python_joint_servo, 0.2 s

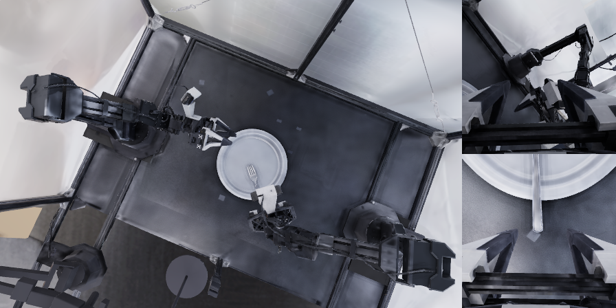R joints 16 13 18 -15 58 76, -73 -76 73, 18 11 -98, 64 -77 2, 59. L joints 22 -20 72 20 -57 -70, 85 129 233, 12 -99 6, -53 -1 85, 59. Camera -22 85 1027, 8 3 -100, 39 -92 0
right.servo_j([0.284, 0.231, 0.308, -0.268, 1.010, 1.325])
right.gripper.move(0.059)
left.servo_j([0.386, -0.351, 1.249, 0.346, -0.989, -1.223])
left.gripper.move(0.059)

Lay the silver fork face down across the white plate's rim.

right.servo_j([0.340, 0.138, 0.280, -0.243, 1.115, 1.329])
right.gripper.move(0.061)
left.gripper.move(0.061)
